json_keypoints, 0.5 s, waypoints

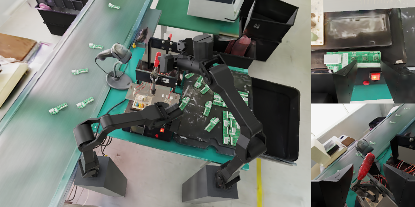R 381 6 394, 54 75 -38, 62 -66 -42, 50. L 245 -1 89, 41 -7 -91, -21 -98 -2, 36. Camera -142 12 942, 50 2 -87, 8 -100 2
{"right": {"points": [315.4, -84.3, 438.9, 358.9, 28.8, 408.4, 402.1, -17.2, 378.9]}, "left": {"points": [195.6, 8.4, 198.5, 239.0, -27.9, 89.0, 251.0, 26.8, 90.0]}}

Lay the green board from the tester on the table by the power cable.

{"right": {"points": [315.5, -84.3, 439.0, 359.0, 28.7, 408.4, 402.0, -17.1, 379.1]}, "left": {"points": [188.1, 9.7, 205.8, 232.1, -23.1, 96.3, 242.6, 24.7, 97.1]}}
